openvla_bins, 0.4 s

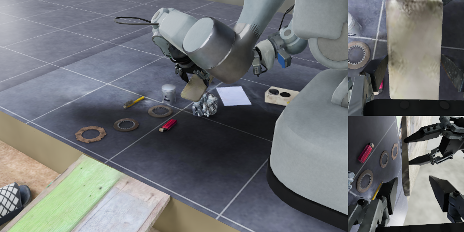R 147 -159 1310, -93 35 -7, -20 -67 -72, 47. L 80 -111 1289, 31 46 83, 87 22 -45, 73. Camera 734, 0 -87 -50

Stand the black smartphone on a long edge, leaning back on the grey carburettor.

116 133 127 128 129 128 117 128 128 128 128 128 128 81
